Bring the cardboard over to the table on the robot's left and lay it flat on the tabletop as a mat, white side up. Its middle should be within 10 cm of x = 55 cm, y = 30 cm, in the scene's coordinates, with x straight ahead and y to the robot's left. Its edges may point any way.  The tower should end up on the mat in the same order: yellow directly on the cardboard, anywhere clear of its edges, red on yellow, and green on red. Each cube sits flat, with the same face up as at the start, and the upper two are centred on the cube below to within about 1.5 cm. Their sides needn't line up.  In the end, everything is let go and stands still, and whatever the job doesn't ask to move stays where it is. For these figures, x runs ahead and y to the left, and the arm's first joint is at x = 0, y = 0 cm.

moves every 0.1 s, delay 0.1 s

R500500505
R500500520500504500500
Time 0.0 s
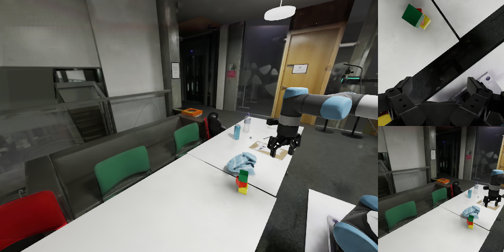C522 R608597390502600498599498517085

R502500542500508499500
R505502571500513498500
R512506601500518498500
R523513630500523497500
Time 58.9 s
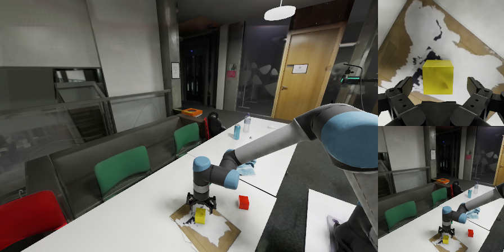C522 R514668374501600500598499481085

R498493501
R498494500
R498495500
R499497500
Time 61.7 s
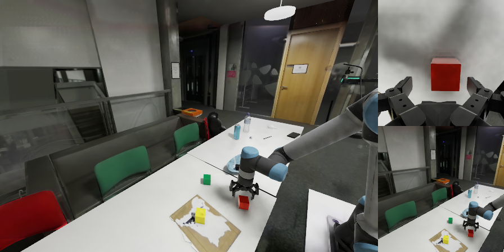C522 R573667394501600500598499481085

R504499501
R502499501
hold
hold
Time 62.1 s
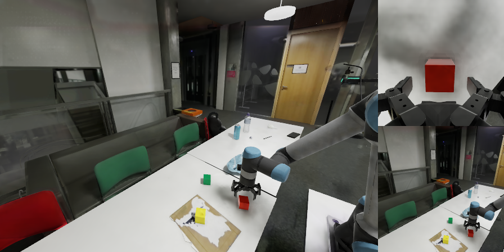C522 R575667394501600500598500481085

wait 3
R499506500499500500490
R499511500499500500490
R499515500499500500490
R500518500
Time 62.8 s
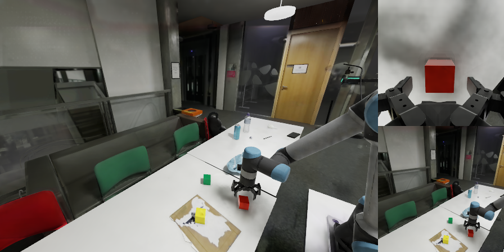C522 R575668394500600500598500481080

R500519499
R501518499
R501517499
R501516499
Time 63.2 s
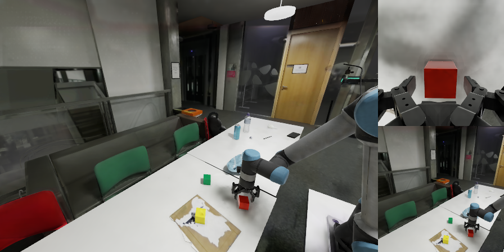C522 R575672394500600500598500481075

R501515499
R501513499
R501509499500501500460
R501506499500501500460
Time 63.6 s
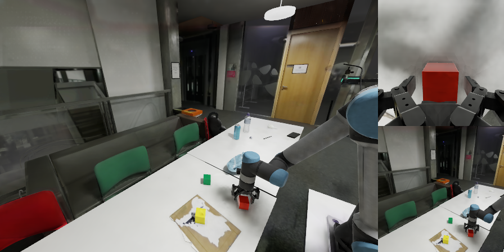C522 R575675394500600500598500481075

R501502499500501500460
R501500499
R501498499500500500460
R500497499500500500460
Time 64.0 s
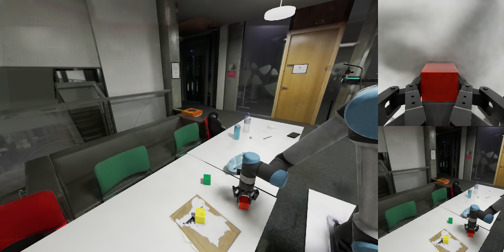C522 R575675394500600500598500480047

R500492499500500500460
R500486499500500500460
R500485499
R500487499
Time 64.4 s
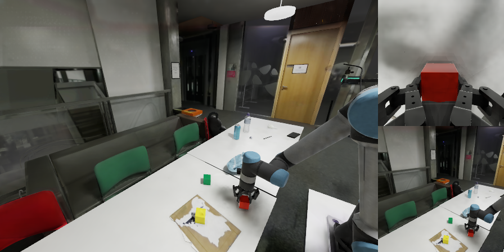C522 R575674394500600500598500480047

R500491500
R500495500
R499497500
hold
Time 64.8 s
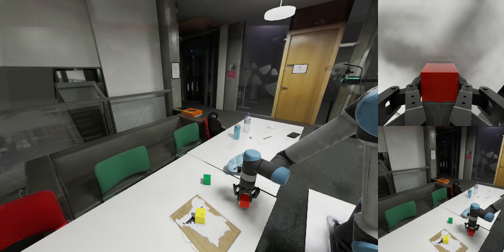C522 R575671394500600500598500480047

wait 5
R493499500
R475495501
R447488500
R416480495
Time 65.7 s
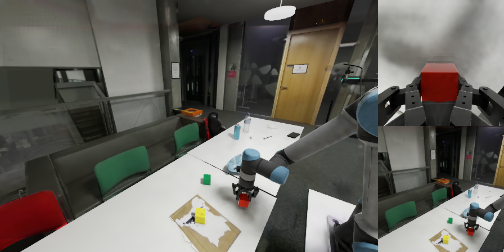C522 R573670394499600500598501480047

R388473485
R368467471499499499490
R394474472
R392473460
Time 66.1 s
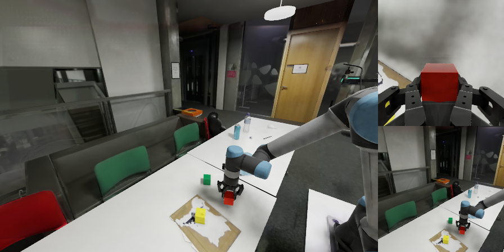C522 R549664392499600500598501480047

R398473451
R404474447
R422479452
R447487464
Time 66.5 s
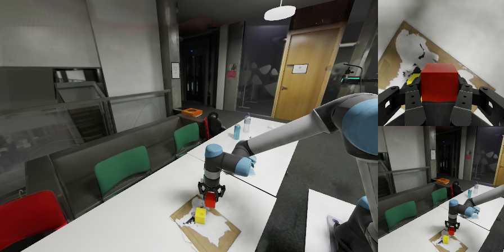C522 R524657382500600500598500481047

R469494477
R484499487
R493501494
R497503497
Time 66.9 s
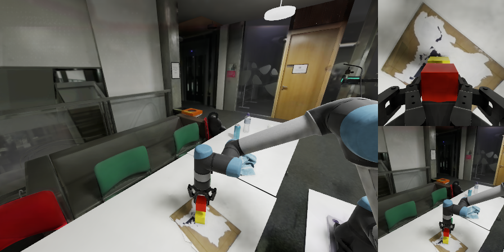C522 R514653375500600500598500481047

R499503499
R501503500
R501502501
R502501501
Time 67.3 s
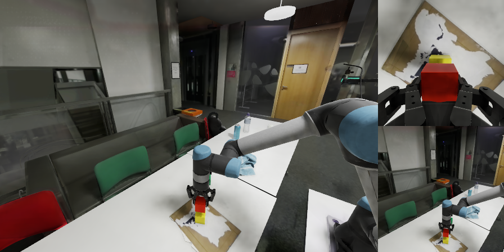C522 R513654374500600500598500481047

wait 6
R499498500
R499498500
R499504500
R498510500
R498515500
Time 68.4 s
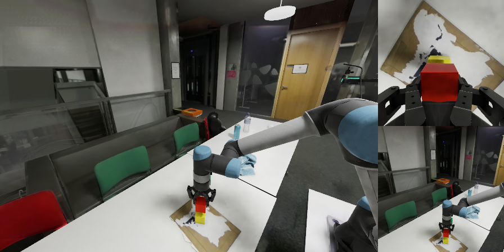C522 R514654374500600500598500481047

R498519500
R499521499
R499521499
R500518499
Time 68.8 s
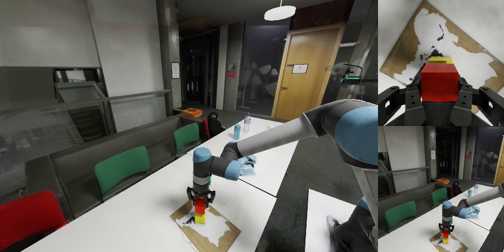C522 R513657375500600500598500481047

R500514499
R500510498
R501508498
R501507498
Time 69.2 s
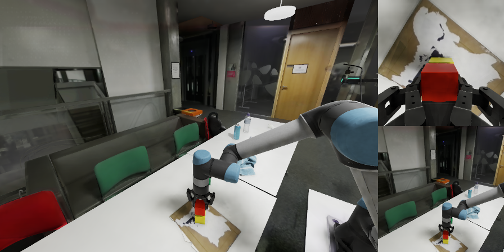C522 R513660375500600500598500481047

R501505498500500499539
R500503499500500500539
R500495499500500500539
R500488500500500500539
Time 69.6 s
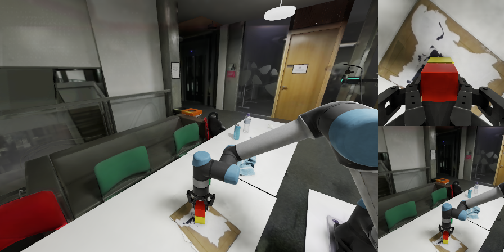C522 R513661374500600500598500481050

R500482500500500500531
R500476501500500500517
R499472501
R499475501
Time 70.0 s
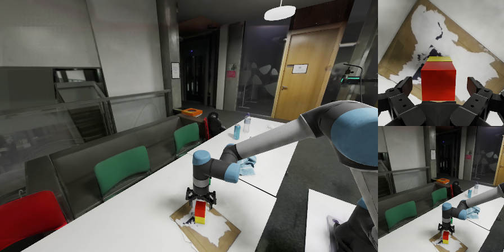C522 R514659374501600499598499481085

R498480501
R498485501
R498489501
R498491502
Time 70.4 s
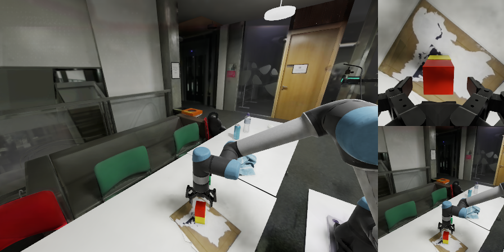C522 R514656374501600499598499481085

R498492502
R498493502
R499494501
R500496501
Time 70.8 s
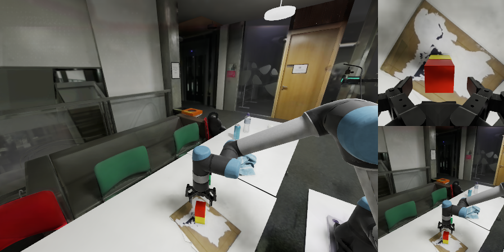C522 R513654374501600500598499481085

hold
hold
hold
R500502500
